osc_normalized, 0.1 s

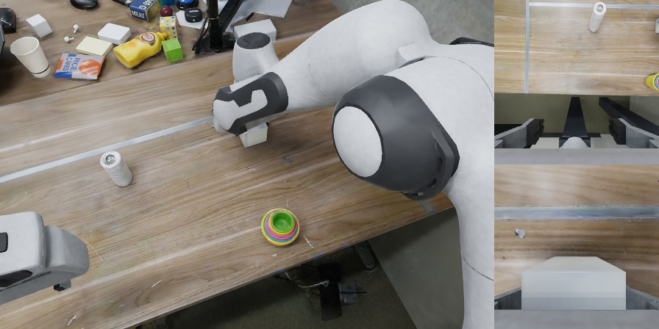R 668 -200 38, -1 0 -100, 1 -100 0, 78. L 325 251 299, -3 -1 -100, 1 -100 1, 78. Camera 152 7 752, 49 -18 -85, -35 -94 0

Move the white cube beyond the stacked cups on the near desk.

[0.000, 0.000, 0.000, 0.000, 0.000, 0.000, -1.00, 0.000, 0.000, 0.000, 0.000, 0.000, 0.000, -1.00]
